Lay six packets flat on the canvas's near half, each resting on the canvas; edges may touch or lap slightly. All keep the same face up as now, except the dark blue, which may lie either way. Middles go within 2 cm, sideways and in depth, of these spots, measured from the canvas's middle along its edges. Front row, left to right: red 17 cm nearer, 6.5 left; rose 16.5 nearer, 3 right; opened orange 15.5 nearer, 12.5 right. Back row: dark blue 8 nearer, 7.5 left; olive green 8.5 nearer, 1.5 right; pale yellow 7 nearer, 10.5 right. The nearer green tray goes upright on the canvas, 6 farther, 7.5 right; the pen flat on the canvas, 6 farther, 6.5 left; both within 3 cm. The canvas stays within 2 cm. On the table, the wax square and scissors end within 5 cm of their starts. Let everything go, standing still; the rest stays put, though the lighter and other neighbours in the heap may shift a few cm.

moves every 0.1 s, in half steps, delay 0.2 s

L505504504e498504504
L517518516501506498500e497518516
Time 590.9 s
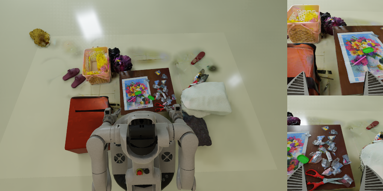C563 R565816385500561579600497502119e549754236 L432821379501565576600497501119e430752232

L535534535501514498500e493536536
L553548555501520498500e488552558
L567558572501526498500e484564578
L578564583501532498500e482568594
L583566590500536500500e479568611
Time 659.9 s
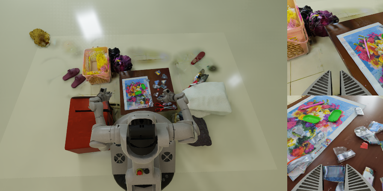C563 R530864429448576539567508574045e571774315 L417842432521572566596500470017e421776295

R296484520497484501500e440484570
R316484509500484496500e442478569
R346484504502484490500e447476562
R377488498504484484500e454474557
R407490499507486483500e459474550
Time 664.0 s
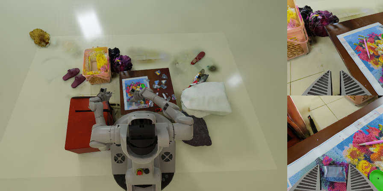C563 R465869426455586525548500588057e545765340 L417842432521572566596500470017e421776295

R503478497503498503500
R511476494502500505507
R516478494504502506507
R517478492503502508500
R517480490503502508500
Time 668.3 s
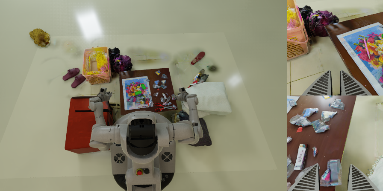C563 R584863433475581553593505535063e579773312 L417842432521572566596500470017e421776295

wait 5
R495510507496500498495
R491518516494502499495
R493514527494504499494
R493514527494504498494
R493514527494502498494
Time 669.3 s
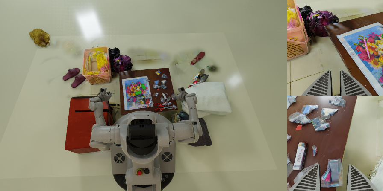C563 R583866435476583550593505535057e578772316 L417842432521572566596500470017e421776295

R492514529496502498494
R496504524
R496502516500500500500
R499506508
R498504506
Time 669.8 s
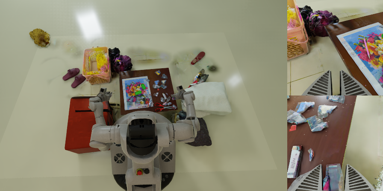C563 R582870438478585547594505534048e575771323 L417842432521572566596500470017e421776295

R497502503
R498502499
R500502496
R503504493
R505502493
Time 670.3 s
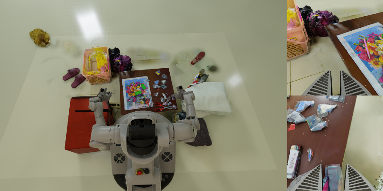C563 R582871438478585547594505535048e575771323 L417842432521572566596500470017e421776295

R503498497498502499495
R503498499498502499495
R504500502500502500494
R504500502500500500494
R504498502501500498494
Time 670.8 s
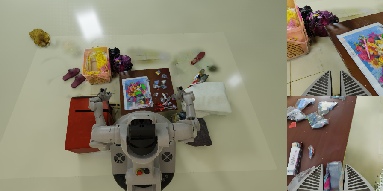C563 R581872437478586547594506535042e575771322 L417842432521572566596500470017e421776295

R506498502501502498494
R504498500500502500494
R503500499500502500494
R503500499500502500495
R503500499500502500494
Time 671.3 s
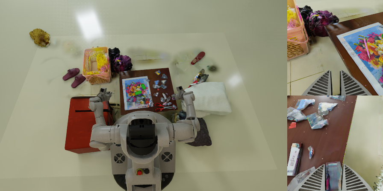C563 R582871437478585547594505535034e575771322 L417842432521572566596500470017e421776295

R503502499498502499494
R503500499498502499495
R503500499500502500495
R502492501502500501507
R502480501
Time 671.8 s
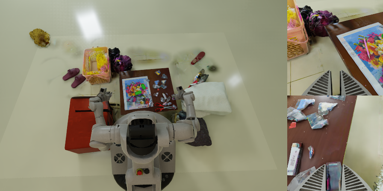C563 R582871437478586547594505535031e575771321 L417842432521572566596500470017e421776295

R504470502506502502500
R503470499507502505500
R501472494508502506500
R500470496509502504500
R499472497509502504500
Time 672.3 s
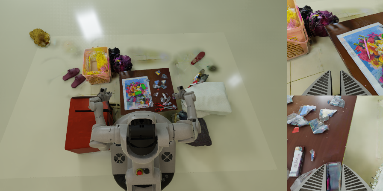C563 R582866437477583551594504535031e576772318 L417842432521572566596500470017e421776295

R500472500509502504500
R500470500511502505500
R498470499510502507500
R497470497508502506500
R496470498508502506500
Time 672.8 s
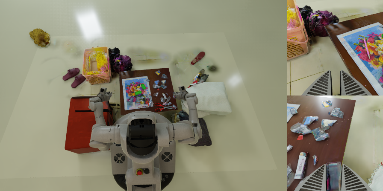C563 R583858437475578558594504534031e578774310 L417842432521572566596500470017e421776295

R496470498509500504500
R496470498511500505500
R496468498510502507500
R494470498508502506500
R494472499508500506500
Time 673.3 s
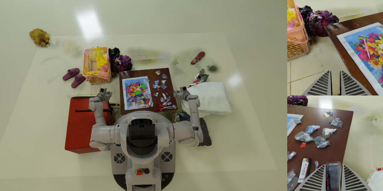C563 R583850437474572564594504534031e578774304 L417842432521572566596500470017e421776295

R496482500505500504500
R498494499
R497496501
hold
hold
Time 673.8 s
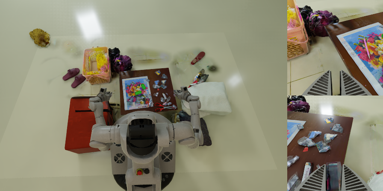C563 R582847437472569567594504535031e577775301 L417842432521572566596500470017e421776295

R486506498e492504494
R448528489497502501500e476508490
R396556478492502499500e454514480
R344574462488500497500e433518474
R314568451489500495500e418518467
R292552442491498496500e408512461
R283526438493498495500e406506460
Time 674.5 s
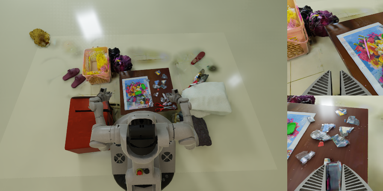C563 R554860430474574562594504534031e566777296 L417842432521572566596500470017e421776295

R287498438495498496500e406500460
R309472443500498496500e414494463
R344456453e426490469
R383456463501500498500e443490476
R432468480e464492487
